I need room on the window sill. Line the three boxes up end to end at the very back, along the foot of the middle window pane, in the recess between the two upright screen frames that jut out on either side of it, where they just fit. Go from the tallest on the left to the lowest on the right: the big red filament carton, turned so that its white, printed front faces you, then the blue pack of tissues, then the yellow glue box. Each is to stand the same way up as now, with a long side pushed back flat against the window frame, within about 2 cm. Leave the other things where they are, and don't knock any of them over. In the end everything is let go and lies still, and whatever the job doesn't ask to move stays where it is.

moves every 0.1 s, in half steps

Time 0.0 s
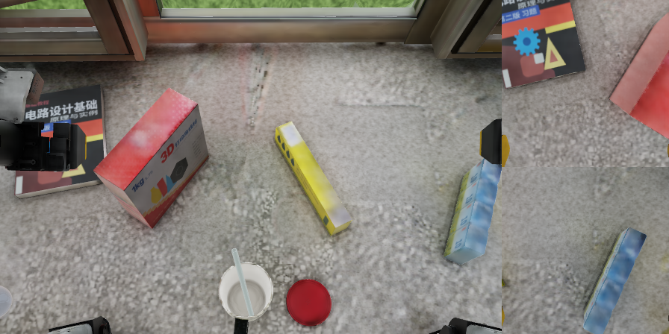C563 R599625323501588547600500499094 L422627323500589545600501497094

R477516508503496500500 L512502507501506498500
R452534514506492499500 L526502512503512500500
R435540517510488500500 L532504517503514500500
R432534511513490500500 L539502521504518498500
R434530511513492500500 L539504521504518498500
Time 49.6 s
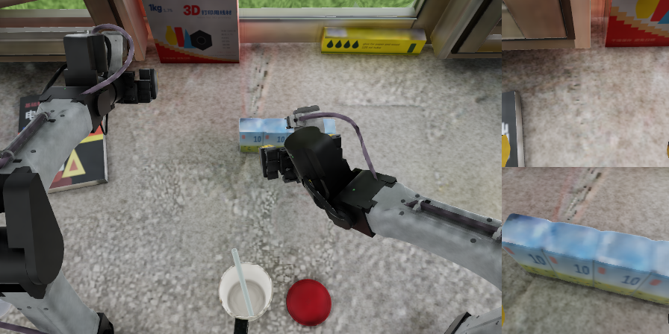C563 R520669348483559579598503519094 L433665386501567574600500499094

R549622521500550490500
R542608514500536490500
R536592509499526492500
R532582504497518490500
R533578502497514490500
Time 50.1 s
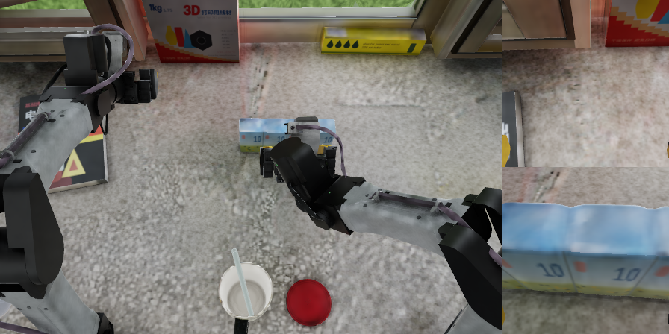C563 R522682352494558581600503505094 L433665386501567574600500499094

R534572501497514490500
R537570497496512489500
R535568496494512488500
R535564496494512488500
R537562497496512489500
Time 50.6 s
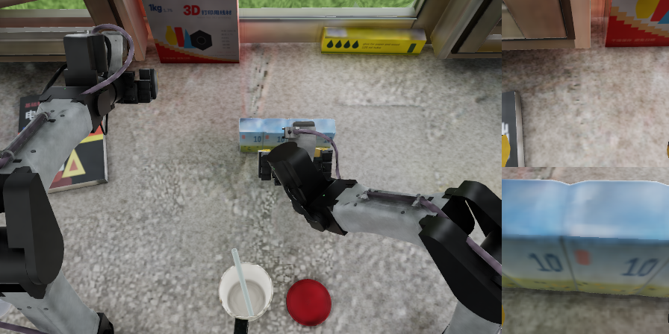C563 R521686353494558581600503505094 L433665386501567574600500499094

R536558499497512490500
R537556497496512489500
R541554495494512488500
R541548495496512489500
R539544494496512489500
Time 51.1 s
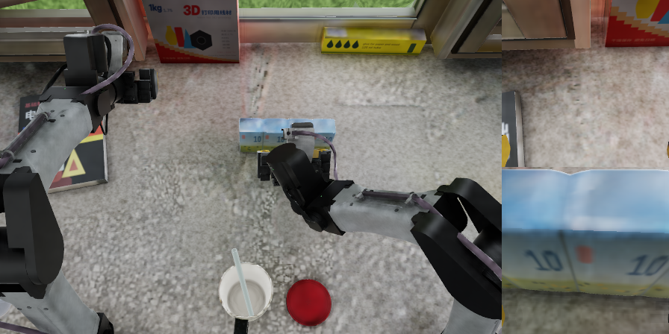C563 R521688354494558582600503505094 L433665386501567574600500499094

R539544494496512489500
R539544494496512489500
R534538495496510492500
R522522497499508494500
R508506499
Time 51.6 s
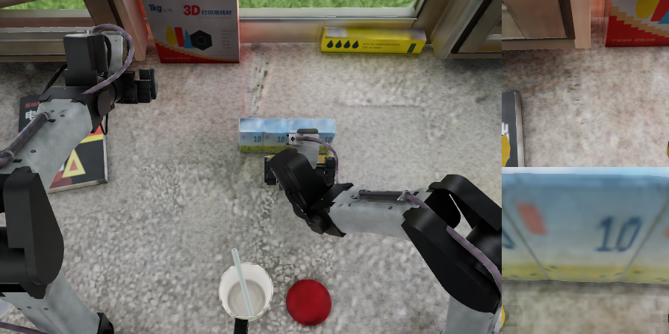C563 R526693353501559581600499500094 L433665386501567574600500499094

hold
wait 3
R497502498
hold
R500502517502498501500
R499500534504498501500
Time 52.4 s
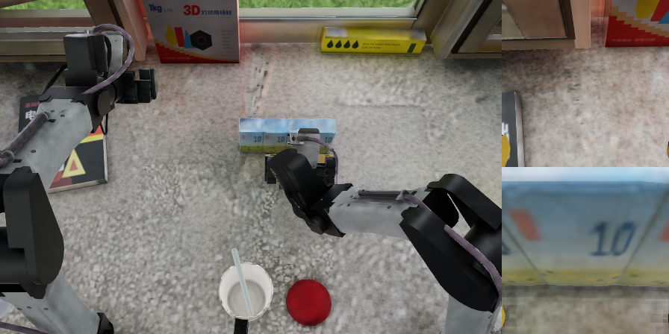C563 R526694354502558581600499498094 L433665386501567574600500499094

R500500557506498499500
R495492576508496499500
R484478595513494502500
R481472603516492502500
R479474592514492501500
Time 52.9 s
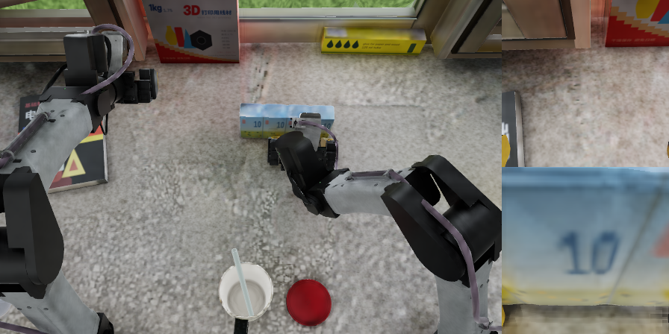C563 R528696368505553585600498495094 L433665386501567574600500499094

R482476591514492501500
R479474594514492501500
R480472590514492501500
R483470592514490501500
R482470591514490501500
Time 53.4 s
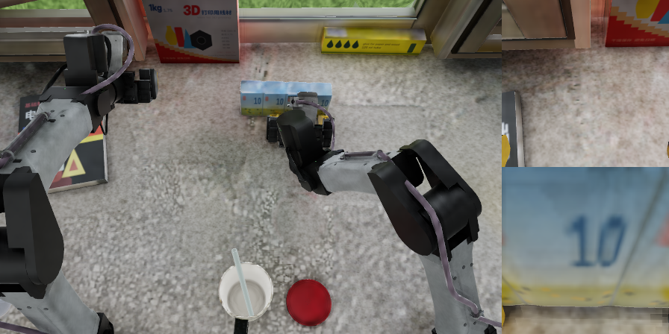C563 R528696384505547588600498495094 L433665386501567574600500499094

R481470588514490501500
R483472562512492501500
R482472554510492503500
R482472551510492503500
R482472554510492503500
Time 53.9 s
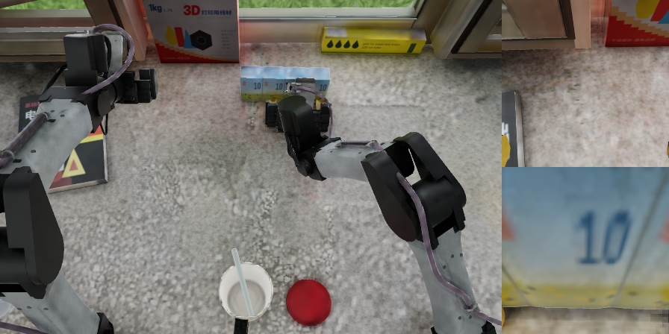C563 R527696394504543590600498496094 L433665386501567574600500499094

R487472550509492502500
R487472545509492502500
R486472539508492503500
R485472536508492503500
R485472536508494503500
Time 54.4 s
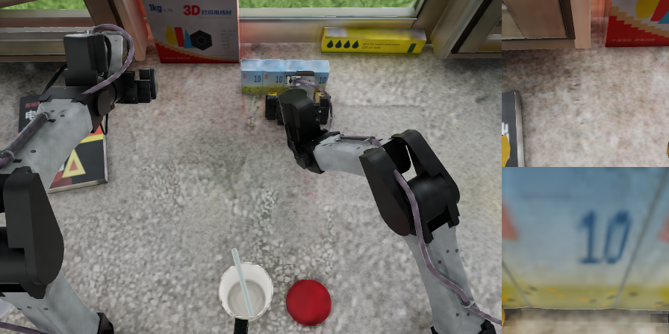C563 R527696399504540591600498496094 L433665386501567574600500499094

R487474538508494503500
R488474533508494503500
R488476526506492502500
R489474522504492501500
R487474520506494502500
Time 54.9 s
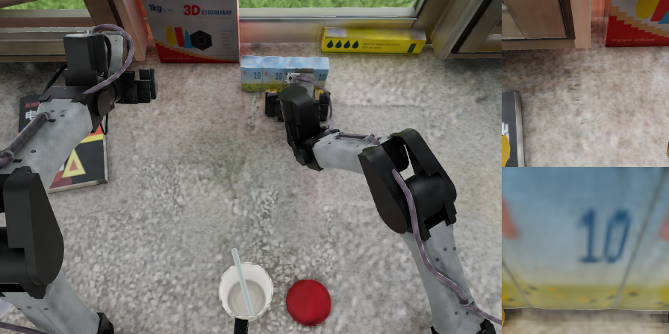C563 R527696401504540592600498497094 L433665386501567574600500499094

R487472520506494502500
R487472520506494502500
R491478516503494502500
R494488508
R498496503
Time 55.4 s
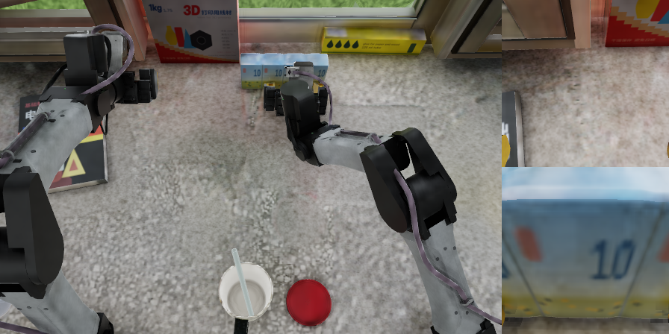C563 R526693403501537593600499499094 L433665386501567574600500499094

hold
hold
hold
hold
R499498514503500500500
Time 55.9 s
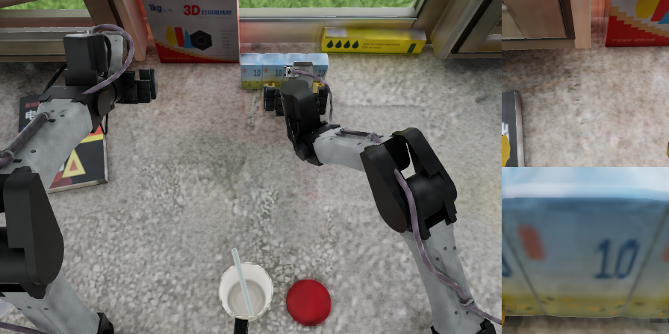C563 R526693404501538593600499500094 L433665386501567574600500499094

R498496529506500499500
R501498543507500500500
R503506550506502499500
R503508560507502498500
R501506568508500499500
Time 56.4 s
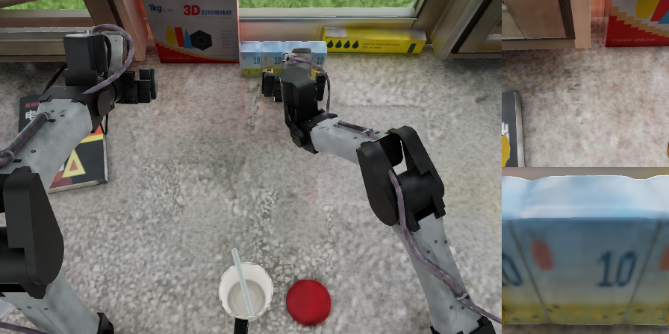C563 R525691414501532595600500499094 L433665386501567574600500499094

R503508547
R503508542504498498500
R501506543505500496500
R499504544507500498500
R501510528
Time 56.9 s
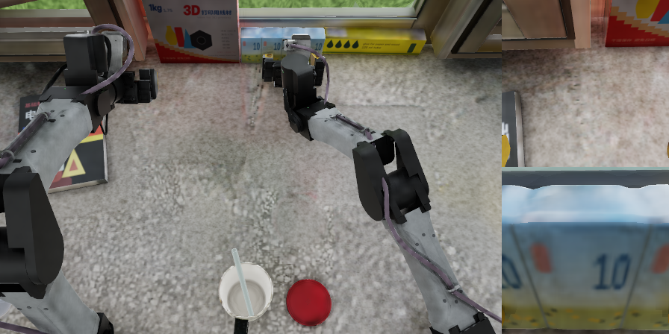C563 R525690425501527596600500499094 L433665386501567574600500499094

R500510523
R499508522501500498500
R500506523504500501500
R503508520
R502512517501500498500
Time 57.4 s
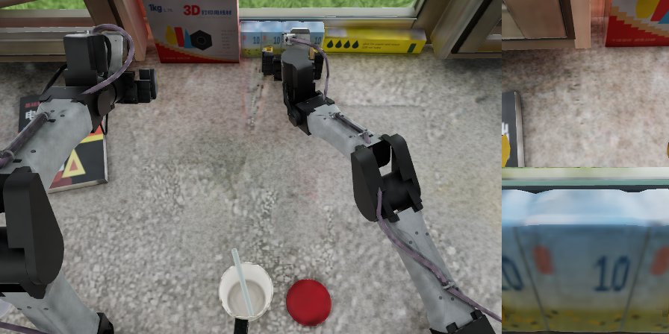C563 R525689430501524597600500499094 L433665386501567574600500499094

R502512517
R502510517501500498500
R502510514
R501512508
R502512504
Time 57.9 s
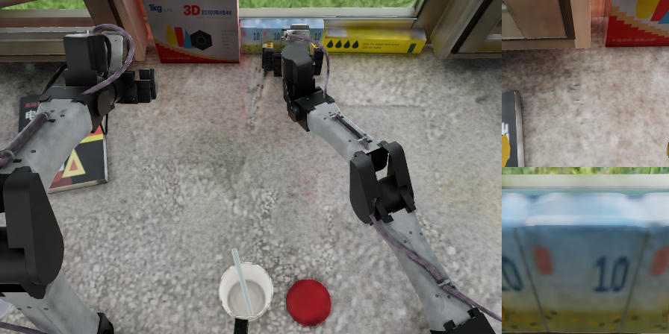C563 R525689433501523597600500499094 L433665386501567574600500499094

R502512501
R501512498
R501512498
R501512498
R501512498
R501512498
R501512498
R501512498
R501512498
R501512498
R501512498
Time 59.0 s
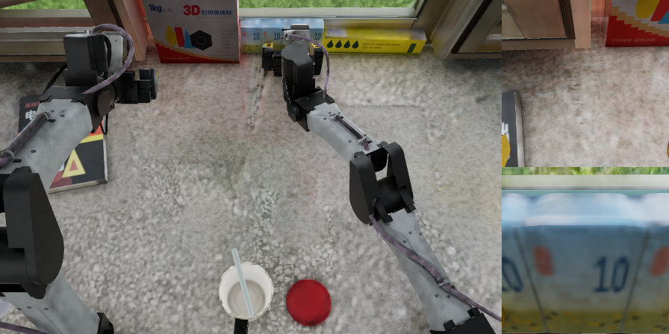C563 R525689433501523597600500499094 L433665386501567574600500499094

R501512498
R501512498
R501510498
R500506500
hold
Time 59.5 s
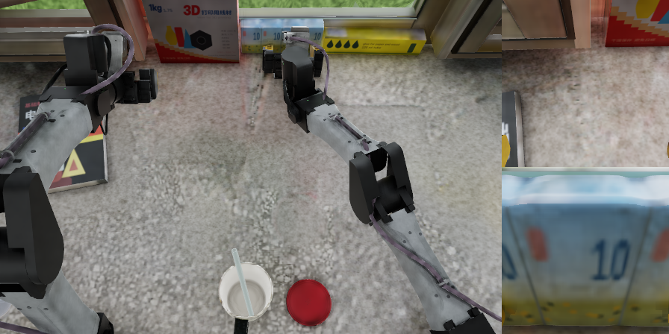C563 R526692432502524597600499499094 L433665386501567574600500499094

R499496502
R499488502
R499484502
R499484502
R499484502
R499484502
R499484502
R498480473
R498474446
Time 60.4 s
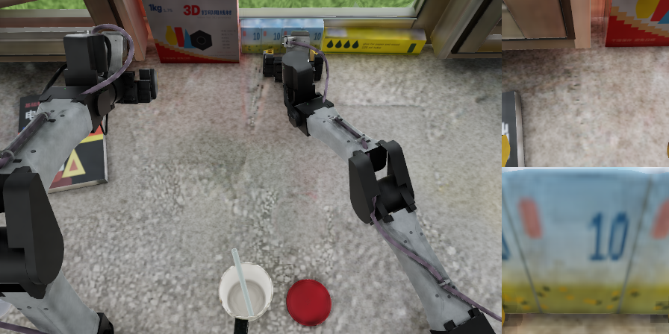C563 R527694430502524597600499499094 L433665386501567574600500499094

R499444412
R496410395
R487384383502500504500
R480366380502500504500
R488366379495502506500
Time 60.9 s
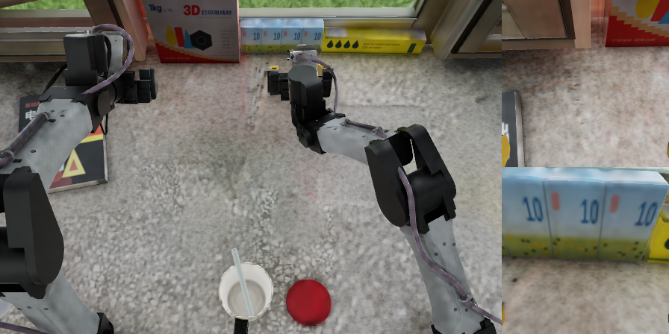C563 R528684409500530595600496501094 L433665386501567574600500499094

R499376377490504507500
R508402399487506508500
R506426425491506508500
R505452444494506508500
R503472452494506505500
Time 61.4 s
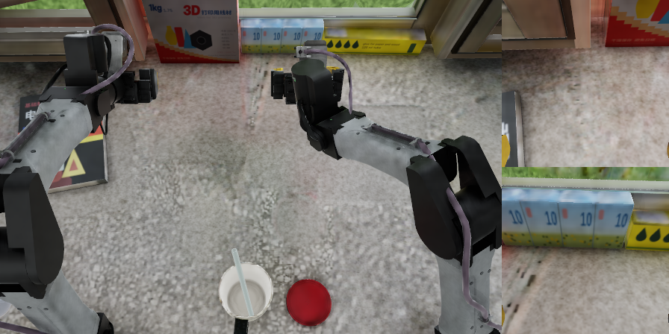C563 R529670394500540592600497501094 L433665386501567574600500499094

R502474457495504504500
R499468462496504505500
R499462464499504504500
R498460466501504506500
R498464466
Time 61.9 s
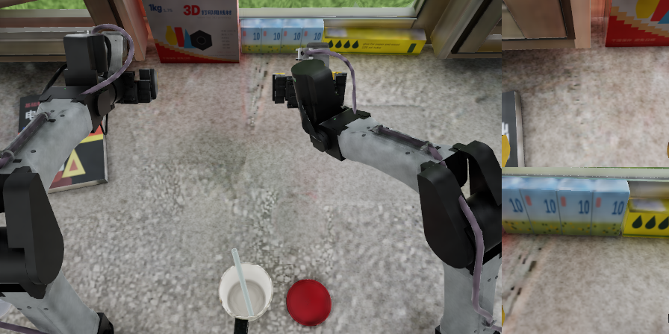C563 R529668390501544590600497500094 L433665386501567574600500499094

R499466464499504504500
R500472470
R499472474
R498474479
R498478479
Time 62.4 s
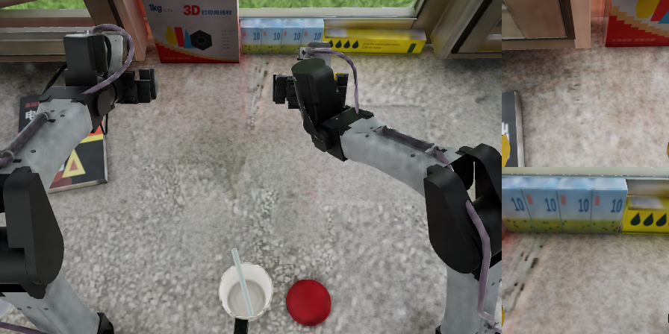C563 R530667389501546589600498500094 L433665386501567574600500499094

R498478479
R498478479
R498478486
R500486493
R502498497
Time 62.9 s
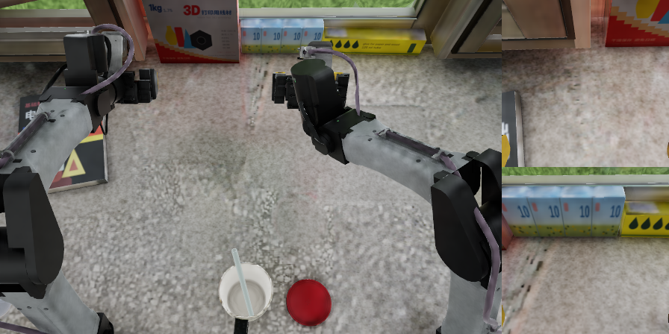C563 R529663387501544590600500499094 L433665386501567574600500499094

R502506497
R501506498
hold
hold
hold
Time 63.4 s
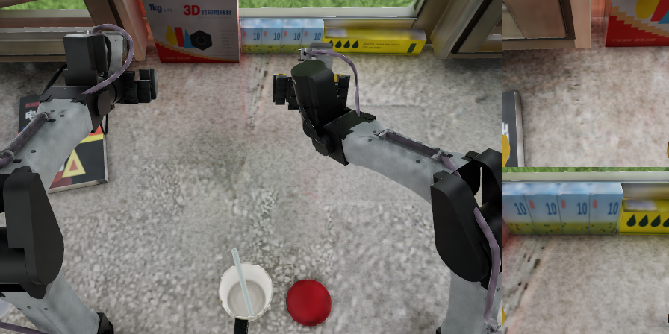C563 R530664386502545590600499498094 L433665386501567574600500499094

hold
hold
hold
hold
hold
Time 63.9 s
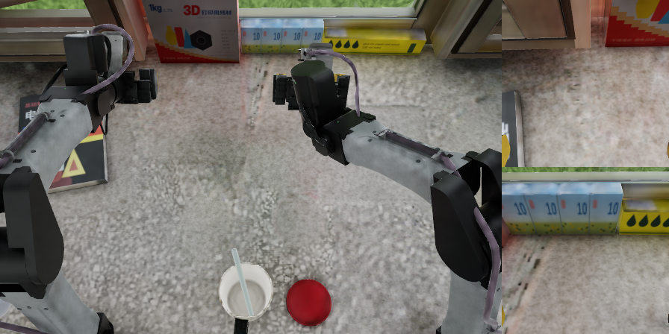C563 R530664386502545590600499498094 L433665386501567574600500499094

hold
hold
hold
hold
hold
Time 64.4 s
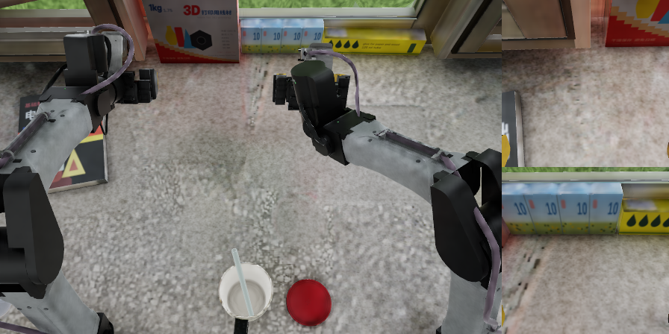C563 R530664386502545590600499498094 L433665386501567574600500499094

done
